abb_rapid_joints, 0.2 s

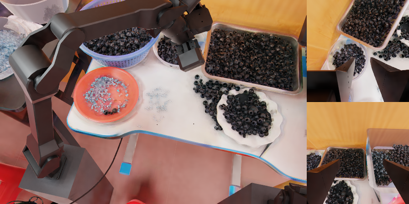R joints 0 68 75 -44 1 -1, 349 -309 298, 79 -2 -61, -1 -100 2, 86. L joints -39 109 93 -40 -1 26, 383 -3 152, 44 -34 -83, -84 -47 -26, 30. Camera -123 -3 712, 47 10 -88, 21 -98 0
T_ROB_R: MoveAbsJ [-0.2,68.5,74.5,-43.6,0.8,-0.9], vmax, fine, tool0;
T_ROB_R: g_MoveTo 86.0;
T_ROB_L: MoveAbsJ [-39.0,108.9,92.7,-40.0,-1.0,26.2], vmax, fine, tool0;
T_ROB_L: g_MoveTo 30.2;

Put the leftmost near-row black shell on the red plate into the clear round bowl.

T_ROB_L: MoveAbsJ [-38.7,108.8,92.5,-40.0,-0.5,26.6], vmax, fine, tool0;
T_ROB_L: g_MoveTo 30.3;
